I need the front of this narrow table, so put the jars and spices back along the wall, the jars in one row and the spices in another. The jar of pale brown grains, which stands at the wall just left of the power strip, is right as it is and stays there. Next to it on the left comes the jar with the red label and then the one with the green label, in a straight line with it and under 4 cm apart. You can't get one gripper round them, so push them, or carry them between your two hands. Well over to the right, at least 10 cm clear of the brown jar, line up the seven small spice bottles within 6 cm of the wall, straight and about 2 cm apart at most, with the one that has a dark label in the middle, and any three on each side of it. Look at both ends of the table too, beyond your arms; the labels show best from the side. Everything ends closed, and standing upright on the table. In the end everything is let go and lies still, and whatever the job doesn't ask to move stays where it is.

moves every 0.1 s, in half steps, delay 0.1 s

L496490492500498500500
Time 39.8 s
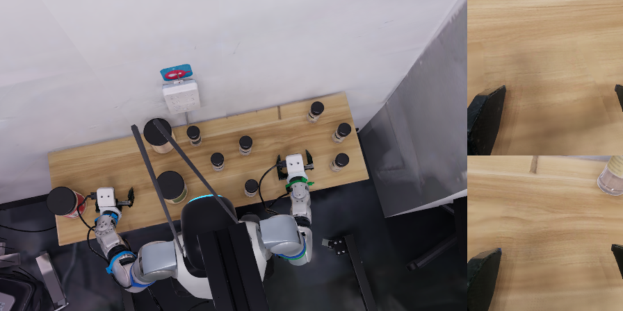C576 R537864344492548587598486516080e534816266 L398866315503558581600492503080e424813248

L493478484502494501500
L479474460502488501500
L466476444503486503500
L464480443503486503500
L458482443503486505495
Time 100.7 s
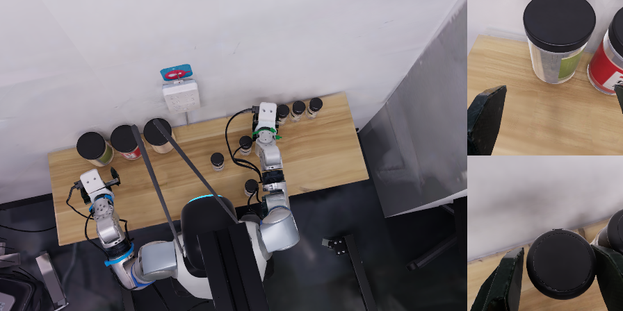C576 R515848372505563578600500494046e520816292 L390835321466557575591499541079e424814250

R486448447
R469454439500484503500
R455466435500474503500
R454480442502472501500
R448484443502472501509
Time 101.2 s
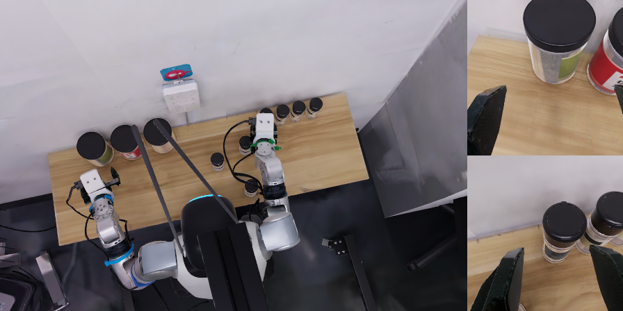C576 R510841361497563578600499505046e521818285 L390835321466557575591499541079e424814250

R445490438500470503509
R442492432500468503506
R458494453500478503500
R457496452500478503507
R451500443499474502507
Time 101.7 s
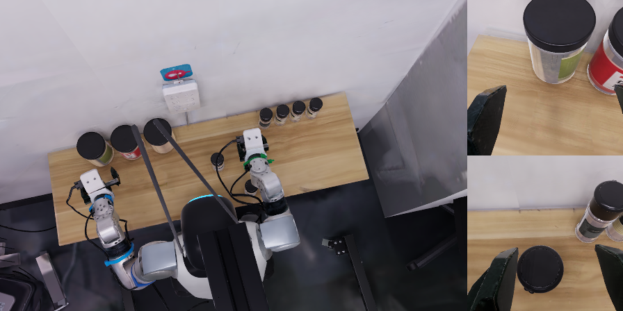C576 R501839350482562577597500523058e525819278 L390835321466557575591499541079e424814250

R447502429499468502500
R459498452499478502500
R461500453500480503500
R461502453497480503500
R463504450499480502500
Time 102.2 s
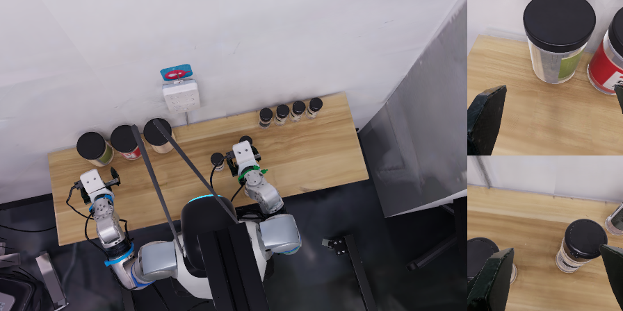C576 R491839338467563571591499542061e528818272 L390835321466557575591499541079e424814250

R466500460499482504500
R473502463499486502500
R482502475499490502500
R486504479499494502500
R488504480499494502500
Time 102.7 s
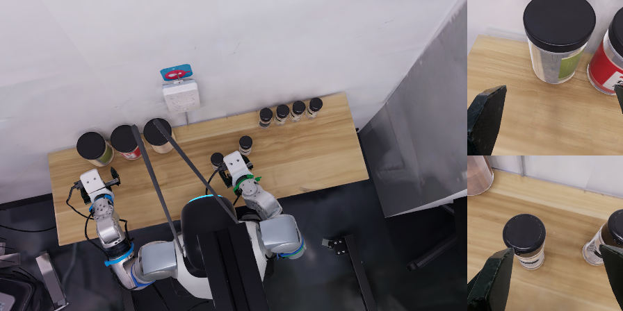C576 R486839332460562567586500551061e530818270 L390835321466557575591499541079e424814250

R489504481
R489504481499494502500
R489504481499494502500
R489504481499494502500
R493504484
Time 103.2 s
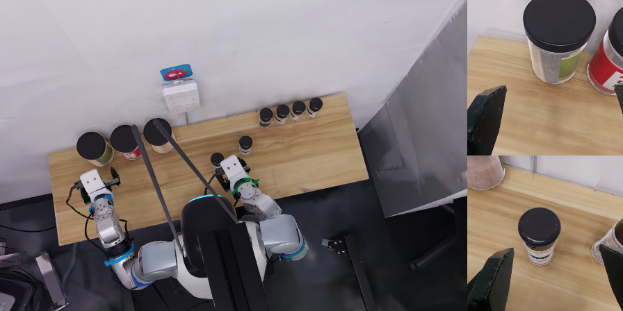C576 R483840329457562565583500555061e531817269 L390835321466557575591499541079e424814250

R496502489
R501502493
R501502493
R499502494
R499502494
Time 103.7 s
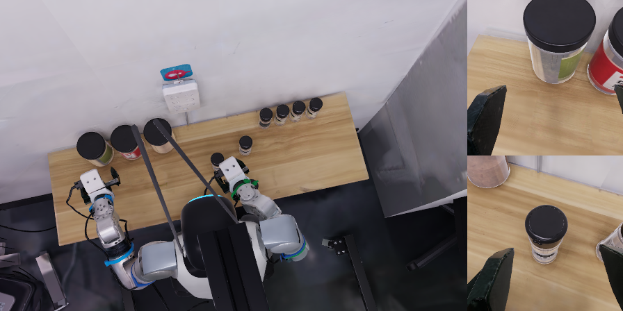C576 R483840329456562565583500556061e531817269 L390835321466557575591499541079e424814250

hold
hold
hold
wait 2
R491510511500496500500
R481520521500492500500
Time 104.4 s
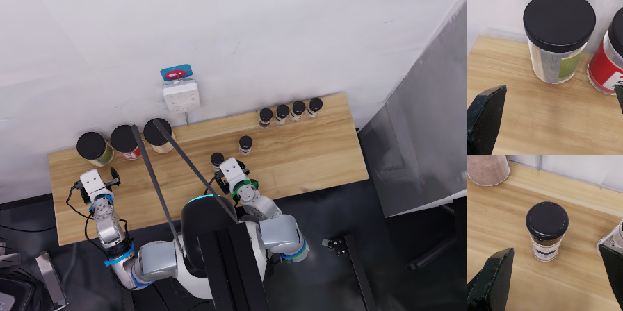C576 R482841329455562565582500557061e531817270 L390835321466557575591499541079e424814250

R471536533498484499500
R468542536498482499500
R477532525498486499500
R482528522497494500494
R484522523500498500494
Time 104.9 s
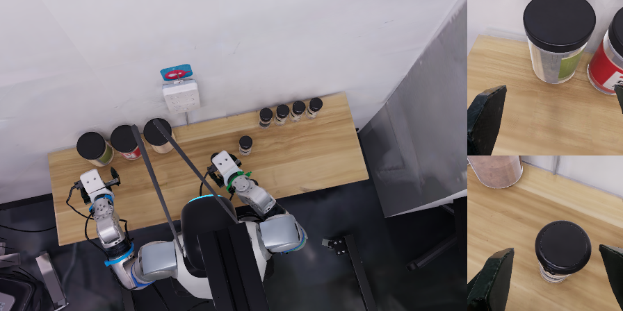C576 R476847334449562559576501565059e530818276 L390835321466557575591499541079e424814250

R489516520
R491512514
R493508512
R494504511500500500460
R497500507500500500460
